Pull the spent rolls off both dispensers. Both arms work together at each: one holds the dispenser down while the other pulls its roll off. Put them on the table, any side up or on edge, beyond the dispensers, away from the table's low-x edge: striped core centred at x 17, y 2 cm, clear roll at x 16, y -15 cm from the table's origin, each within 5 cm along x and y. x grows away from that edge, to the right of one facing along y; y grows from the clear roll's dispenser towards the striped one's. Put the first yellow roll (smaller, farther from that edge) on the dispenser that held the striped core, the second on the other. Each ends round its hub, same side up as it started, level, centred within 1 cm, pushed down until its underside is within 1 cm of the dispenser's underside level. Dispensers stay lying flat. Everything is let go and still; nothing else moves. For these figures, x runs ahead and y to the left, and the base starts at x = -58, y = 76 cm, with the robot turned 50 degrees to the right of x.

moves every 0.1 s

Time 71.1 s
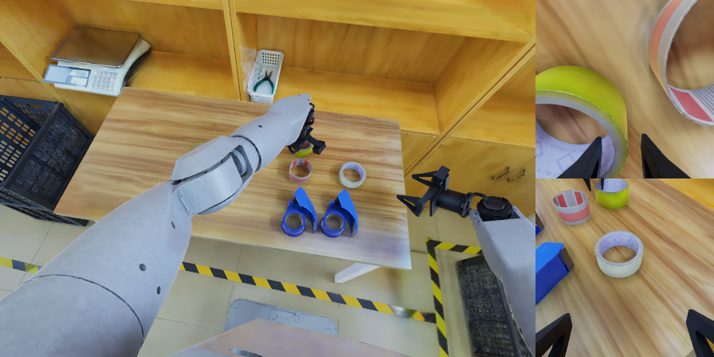C563 R606686336437551559568499573090e621631201 L524708385499600500439499421030e473612299 E511563

L502501498500500500470
L501502499500500500470
L501502499500500500484
L501502499499500500489
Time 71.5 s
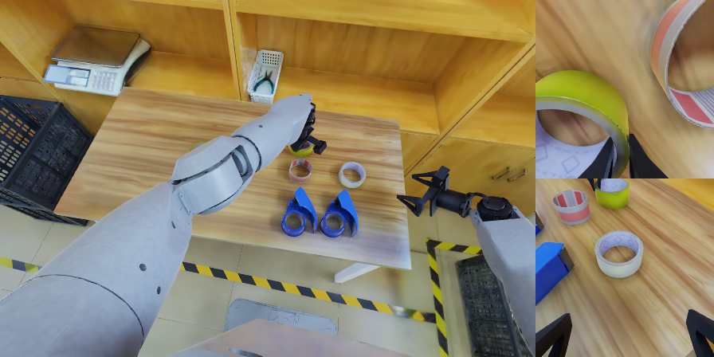C563 R606686336437551559568499573090e621631201 L525707385500600500439500421012e473612299 E511563

L500502499499500500490
L500502499500500500490
hold
hold
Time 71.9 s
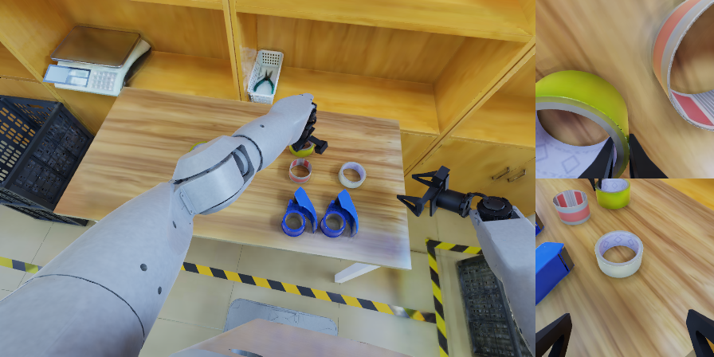C563 R606686336437551559568499573090e621631201 L525707385500600500439500421012e474611299 E511563

L499502500
L499502500
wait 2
R500494500e500494500 L500494500e500494500
R500487500e500487500 L500487500e500487500
R500480500e500481500 L500481500e500481500
R500477501e500479500 L500477501e500478501
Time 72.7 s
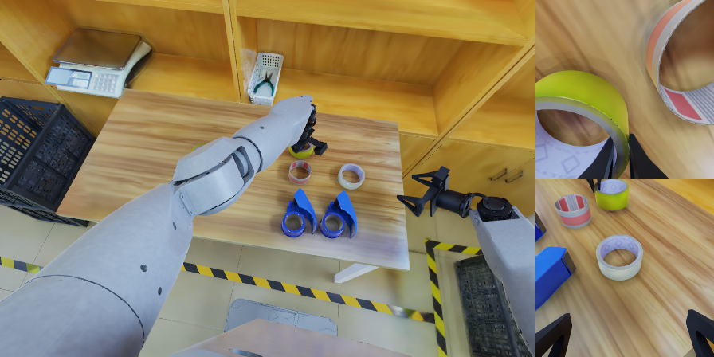C563 R606686336437551559568499573090e621631201 L525708384500600499439499421012e474612299 E511563

R500477501e500478500 L500476502e500477501
R500477500e500478500 L500476501e500477501
R500477500e500478500 L499476501e500477501
R500477500e500478500 L500476501e500477501
